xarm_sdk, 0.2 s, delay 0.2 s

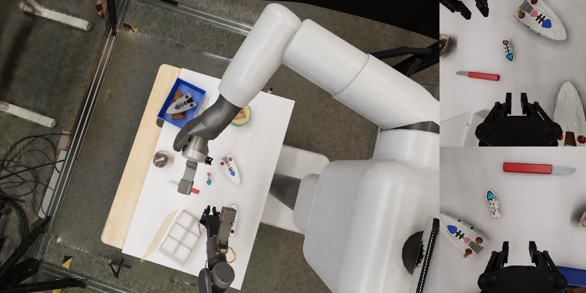R 401 -39 94, 1 16 -99, 100 -5 0, 34. L 317 127 99, 26 -50 -83, -95 2 -31, 16. Camera 325 -62 927, 2 -6 -100, -97 -25 -1
right.set_servo_cartesian([400.8, -39.0, 93.8, 179.9, -9.4, 87.1])
right.set_gripper_position(404)
left.set_servo_cartesian([316.7, 126.8, 99.3, -159.2, -28.0, -101.3])
left.set_gripper_position(188)

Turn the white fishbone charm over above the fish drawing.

right.set_servo_cartesian([373.7, 4.0, 81.7, 180.1, -11.1, 94.7])
right.set_gripper_position(402)
left.set_servo_cartesian([307.4, 157.0, 103.4, -153.3, -30.5, -109.5])
left.set_gripper_position(171)
